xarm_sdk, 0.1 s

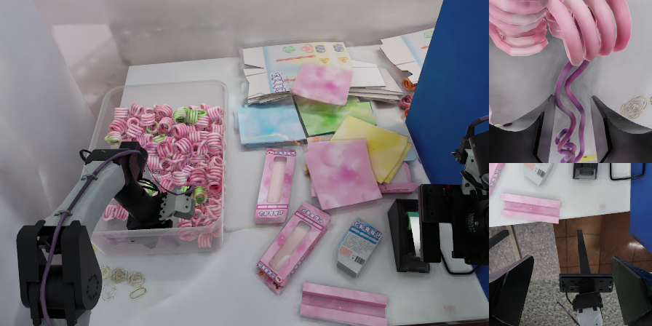R 274 -258 303, 47 0 -88, -2 -100 -1, 87. L 432 289 28, -8 -33 -94, -99 -9 12, 40. Camera 6 -7 855, 61 9 -79, 5 -100 -7
right.set_servo_cartesian([274.3, -257.9, 303.1, -179.2, -27.9, -1.3])
right.set_gripper_position(850)
left.set_servo_cartesian([431.9, 288.8, 27.5, 172.7, -18.6, -82.5])
left.set_gripper_position(390)

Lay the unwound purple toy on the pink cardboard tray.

right.set_servo_cartesian([274.1, -258.0, 303.2, -179.2, -27.9, -1.3])
left.set_servo_cartesian([432.1, 295.3, 62.7, 175.1, -16.0, -83.6])
left.set_gripper_position(322)
